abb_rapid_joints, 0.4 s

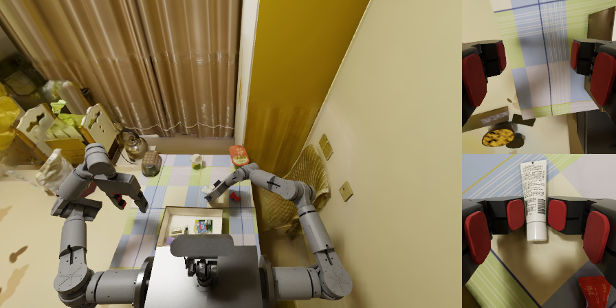R joints 4 100 125 43 -30 33 -19, 587 20 492, 30 34 -89, 74 -67 0, 16. L joints -165 -61 134 -99 -80 130 -51, 400 429 667, -1 0 -100, -20 -98 0, 106. Camera -122 -49 1695, 66 -4 -75, -2 -100 3
T_ROB_R: MoveAbsJ [3.6,100.4,124.5,42.8,-30.5,32.6,-19.2], vmax, fine, tool0;
T_ROB_R: g_MoveTo 16.0;
T_ROB_L: MoveAbsJ [-164.6,-60.8,133.8,-98.5,-79.7,129.5,-51.3], vmax, fine, tool0;
T_ROB_L: g_MoveTo 105.9;

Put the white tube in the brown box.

T_ROB_R: MoveAbsJ [3.0,100.0,126.4,42.7,-33.7,33.0,-17.8], vmax, fine, tool0;
T_ROB_R: g_MoveTo 0.0;
T_ROB_L: g_MoveTo 106.0;
